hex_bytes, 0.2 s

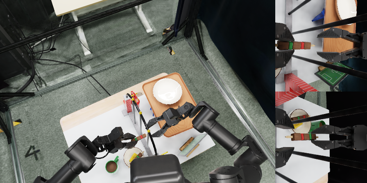R 43 1181 331, -74 57 -34, -42 0 91, 44. L -45 1184 287, 64 71 29, 42 -1 -91, 21. Camera 1359, -2 90 44, 100 2 0

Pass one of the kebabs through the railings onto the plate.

8007FD84380080080096B884802879800800800FFF
